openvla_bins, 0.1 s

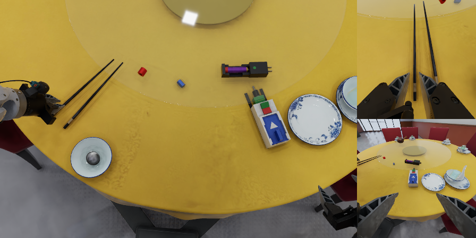R 360 147 726, -24 -54 80, 96 -26 10, 82. L -360 -42 972, 36 -5 93, 68 69 -23, 20. Camera 940, 0 -31 -95

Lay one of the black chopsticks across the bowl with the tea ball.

128 128 128 128 128 128 253 128 128 129 128 128 128 63
